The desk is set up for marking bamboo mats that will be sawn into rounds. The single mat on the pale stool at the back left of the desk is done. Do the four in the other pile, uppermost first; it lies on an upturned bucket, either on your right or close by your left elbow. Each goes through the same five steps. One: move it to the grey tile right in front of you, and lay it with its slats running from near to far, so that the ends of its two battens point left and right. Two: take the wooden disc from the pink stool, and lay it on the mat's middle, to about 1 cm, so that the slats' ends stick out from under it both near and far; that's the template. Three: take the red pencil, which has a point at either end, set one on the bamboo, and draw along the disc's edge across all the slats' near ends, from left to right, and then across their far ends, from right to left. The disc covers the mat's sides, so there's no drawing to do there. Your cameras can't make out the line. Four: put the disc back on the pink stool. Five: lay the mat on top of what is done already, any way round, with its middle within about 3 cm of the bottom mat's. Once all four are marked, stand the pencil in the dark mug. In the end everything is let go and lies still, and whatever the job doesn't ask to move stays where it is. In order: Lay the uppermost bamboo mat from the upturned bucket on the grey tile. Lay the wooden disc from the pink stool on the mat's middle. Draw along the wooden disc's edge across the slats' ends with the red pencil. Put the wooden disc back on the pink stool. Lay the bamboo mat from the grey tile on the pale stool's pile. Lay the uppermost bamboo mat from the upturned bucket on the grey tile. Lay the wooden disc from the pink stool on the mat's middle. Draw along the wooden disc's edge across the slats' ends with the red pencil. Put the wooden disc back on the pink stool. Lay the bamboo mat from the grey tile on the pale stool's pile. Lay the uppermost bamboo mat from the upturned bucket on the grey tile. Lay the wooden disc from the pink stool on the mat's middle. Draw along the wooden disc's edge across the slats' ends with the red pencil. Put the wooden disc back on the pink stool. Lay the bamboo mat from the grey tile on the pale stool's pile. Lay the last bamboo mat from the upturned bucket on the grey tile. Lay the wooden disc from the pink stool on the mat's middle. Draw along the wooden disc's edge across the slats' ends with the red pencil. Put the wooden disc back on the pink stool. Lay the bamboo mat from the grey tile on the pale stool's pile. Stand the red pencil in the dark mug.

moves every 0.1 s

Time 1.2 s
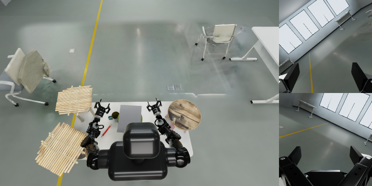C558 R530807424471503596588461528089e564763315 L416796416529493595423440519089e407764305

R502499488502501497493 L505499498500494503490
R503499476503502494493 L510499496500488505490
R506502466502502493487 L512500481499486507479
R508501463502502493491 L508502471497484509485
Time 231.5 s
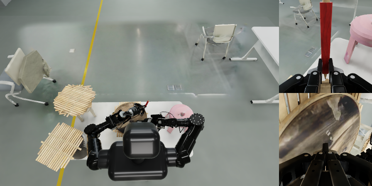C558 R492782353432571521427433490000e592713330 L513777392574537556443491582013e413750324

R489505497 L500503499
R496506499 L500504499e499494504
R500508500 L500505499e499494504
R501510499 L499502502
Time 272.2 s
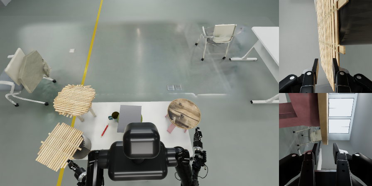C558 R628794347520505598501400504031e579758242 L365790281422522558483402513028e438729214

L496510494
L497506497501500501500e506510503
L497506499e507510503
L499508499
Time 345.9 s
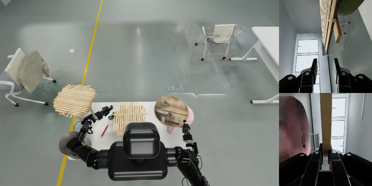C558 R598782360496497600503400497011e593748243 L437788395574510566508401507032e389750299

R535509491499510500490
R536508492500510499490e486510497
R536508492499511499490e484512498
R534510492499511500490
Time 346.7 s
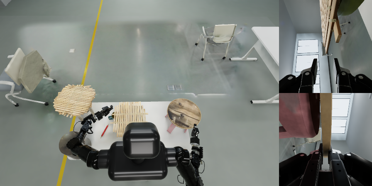C558 R624792354521500598500400501011e586755244 L437788395574510566508401507032e389750299

R502517500
R500510501501500501522
R500506500500500500522
R500503500499500500518
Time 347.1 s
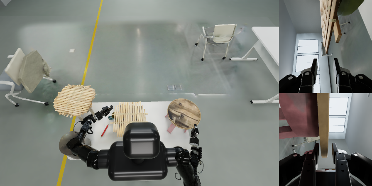C558 R624794354521499598500400499028e584758246 L437788395574510566508401507032e389750299

R500504500
R500504500
R500504499
R500503499
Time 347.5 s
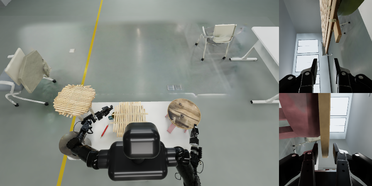C558 R624795354521499598500400499031e584758246 L437788395574510566508401507032e389750299

R503502494
R506502489
R508501487e492502496
R506500492e489505498
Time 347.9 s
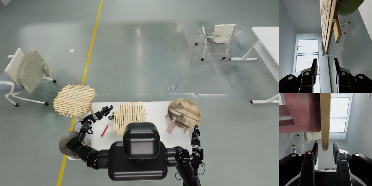C558 R626795351521500598500400500031e583758245 L437788395574510566508401507032e389750299

R503501493
R502499495
R504498493
R504498493e492503499
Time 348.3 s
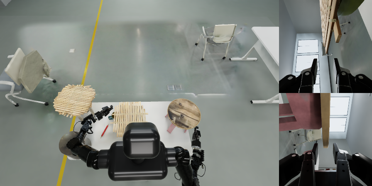C558 R627795348521500598500400500031e581758244 L437788395574510566508401507032e389750299

R505498493e491504499
R502501495
R501500498
hold
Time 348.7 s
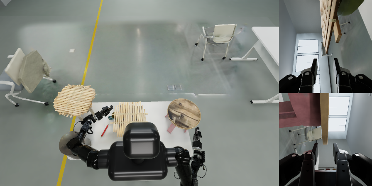C558 R628795347521500598500400500031e579759244 L437788395574510566508401507032e389751299

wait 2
L505500500504500496500
L511499500508500492500
L518502499505501494500
L520502500501500497500
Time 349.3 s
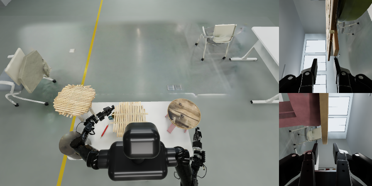C558 R628795347521500598500400500031e579759243 L442788395575500567501400499032e393755301

L511501500500500499469e506510495
L504501498500500499469e504508495
L500504498499500499480
L500503498499500500494
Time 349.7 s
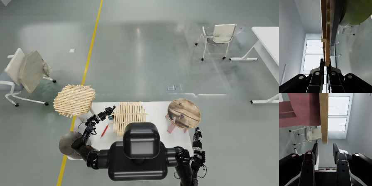C558 R628795347521500598500400500031e579759243 L443788395575499567500400499007e395757300

L500501499500500500494
L500500499500500500494
L499492500
L500483500
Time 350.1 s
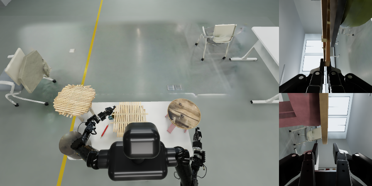C558 R628795347521500598500400500031e579759243 L444786395575500566500400500007e394756299

L499477500
L498478500
L498487500e497501492
L499494500e501504494
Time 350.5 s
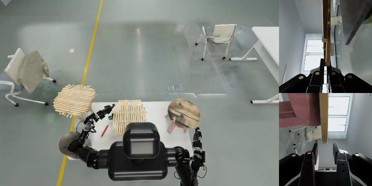C558 R628795347521500598500400500031e579759243 L443780396574500567500400499007e391754296

L502501498
L502500499
hold
hold
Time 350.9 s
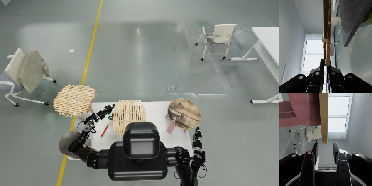C558 R628795347521500598500400500031e579759243 L444780395575500567500400500007e391755296

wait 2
L488497498500495499494
L476496496500491499494
L467499492499488500494
L465499491498487500494
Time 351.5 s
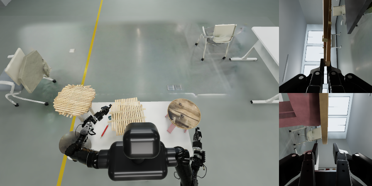C558 R628795347521500598500400500031e579759243 L436778394567498574498400499007e388754290

L464499490498486499494
L463499490499486500494e493498471
L464499490499487500494e495498471
L465499490498487500494
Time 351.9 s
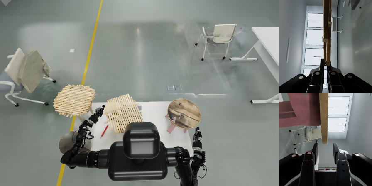C558 R628795347521500598500400500031e579759243 L419775391549497587497400499007e385752278

L465498490498486500494
L465497490499486501494
L466498489499487501494
L465497490499487500494
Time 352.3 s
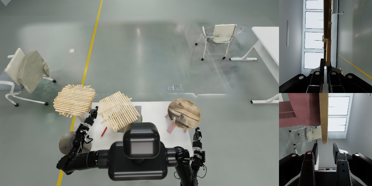C558 R628795347521500598500400500031e579759243 L405773387530498595497400499007e383749270

L465496490499487500494
L465496490499487501494e501497481
L466496491499487501494e503499482
L466499490499487500494
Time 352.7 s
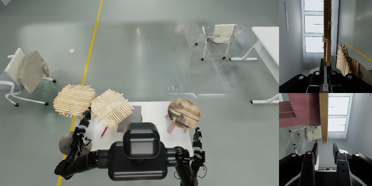C558 R628795347521500598500400500031e579759243 L390770384512498599498400499007e383747263

L466499491499488500494
L465497492499488500494
L465497492499488500494
L466498492499488500494
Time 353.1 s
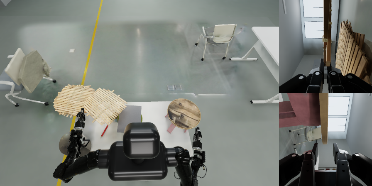C558 R628795347521500598500400500031e579759243 L375769380494499600497400499007e383746260

L465499493499488500494
L465499494500489500494
L464501494500489500494
L464501494500489500494
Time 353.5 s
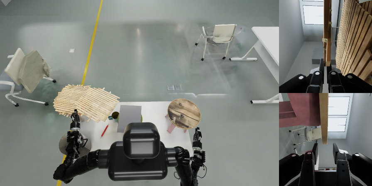C558 R628795347521500598500400500031e579759243 L361769377478499598497400498007e384746258

L464501495500490500494
L463501496500490501494
L463500497500490501494
L464500497500490500494
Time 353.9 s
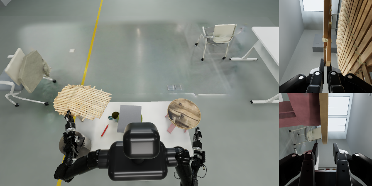C558 R628795347521500598500400500031e579759243 L346769375465499594498400498007e384747260

L464501498500490500494e503509508
L464502499500490500494e503509511
L464504500500490500494
L464504501500490501494
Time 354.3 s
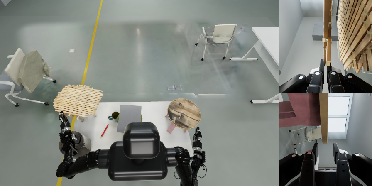C558 R628795347521500598500400500031e579759243 L331771373452500588499400499007e385750264

L465505502500490501494
L466505503500490501494
L466507506500489501494
L467509508500489501494
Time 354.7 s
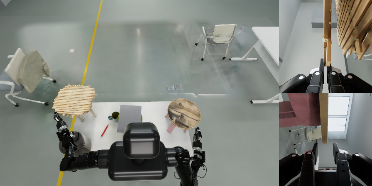C558 R628795347521500598500400500031e579759243 L318775373441500580500400500007e385753272

L478514509500492501494
L488518508500495500494
L495513506
L499510503
